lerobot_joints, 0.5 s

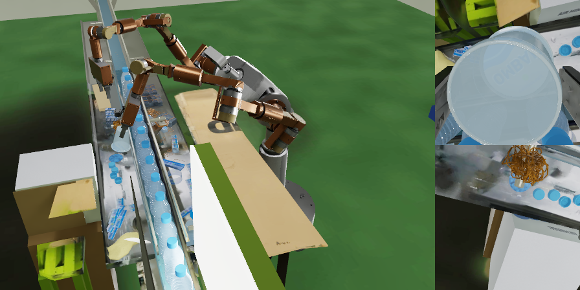R joints -77 -92 112 -49 -8 -97 29, 851 -185 330, -1 5 -100, -11 99 5, 84. L joints 98 -66 -148 -58 72 -75 157, 879 209 352, 42 -5 -91, -35 -93 -11, 51. Base. Camera 1174 1590 1222, -37 -74 -56, -89 45 0
{"right_j1.pos": -77.0, "right_j2.pos": -92.1, "right_j3.pos": 111.5, "right_j4.pos": -48.7, "right_j5.pos": -7.9, "right_j6.pos": -97.4, "right_j7.pos": 29.4, "right_grip.pos": 100, "left_j1.pos": 98.3, "left_j2.pos": -65.7, "left_j3.pos": -148.4, "left_j4.pos": -58.0, "left_j5.pos": 71.6, "left_j6.pos": -75.0, "left_j7.pos": 156.7, "left_grip.pos": 60, "forward.pos": 0.0, "left.pos": 0.0, "turn_left.pos": 0.0}

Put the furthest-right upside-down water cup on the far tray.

{"right_j1.pos": -77.2, "right_j2.pos": -92.4, "right_j3.pos": 109.7, "right_j4.pos": -48.0, "right_j5.pos": -6.4, "right_j6.pos": -97.9, "right_j7.pos": 28.5, "right_grip.pos": 100, "left_j1.pos": 111.3, "left_j2.pos": -73.9, "left_j3.pos": -144.7, "left_j4.pos": -50.5, "left_j5.pos": 70.2, "left_j6.pos": -70.5, "left_j7.pos": 152.5, "left_grip.pos": 53, "forward.pos": 0.0, "left.pos": 0.0, "turn_left.pos": 0.0}
